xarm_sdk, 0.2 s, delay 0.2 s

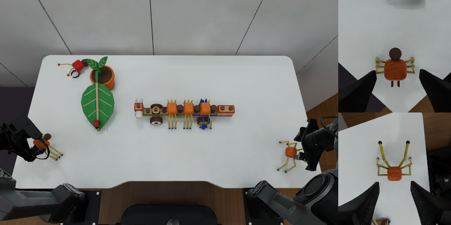R 156 -448 135, 1 1 -100, -96 28 -1, 58. L 197 459 105, 19 -19 -96, -70 -71 1, 76. Camera -1 -1 854, 38 -1 -93, -2 -100 1
right.set_servo_cartesian([155.7, -447.8, 134.8, -179.6, 0.7, -106.1])
right.set_gripper_position(495)
left.set_servo_cartesian([197.1, 459.3, 104.7, 179.7, -15.6, -44.7])
left.set_gripper_position(651)

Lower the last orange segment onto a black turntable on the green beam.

right.set_servo_cartesian([155.8, -447.7, 134.9, -179.6, 0.7, -106.1])
right.set_gripper_position(500)
left.set_servo_cartesian([201.2, 456.2, 88.3, 179.4, -15.6, -45.3])
left.set_gripper_position(654)
